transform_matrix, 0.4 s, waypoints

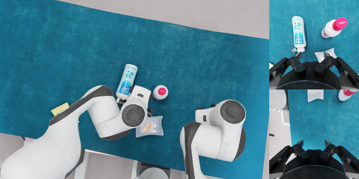R 311 -438 170, -14 -15 -98, 98 13 -16, 84. L 338 -116 122, 11 -1 -99, -21 -98 -1, 85. Camera 317 -118 1198, 9 2 -100, 15 -99 0
right matrix: -0.153 0.979 -0.137 0.311 0.979 0.132 -0.155 -0.438 -0.133 -0.158 -0.978 0.170; gripper: 0.084
left matrix: 0.972 -0.209 0.108 0.338 -0.209 -0.978 -0.012 -0.116 0.109 -0.011 -0.994 0.122; gripper: 0.085

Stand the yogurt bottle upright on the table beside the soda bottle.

right matrix: -0.153 0.979 -0.136 0.311 0.979 0.132 -0.156 -0.438 -0.135 -0.157 -0.978 0.170; gripper: 0.085
left matrix: 0.975 -0.142 0.171 0.375 -0.141 -0.990 -0.022 -0.045 0.172 -0.002 -0.985 0.119
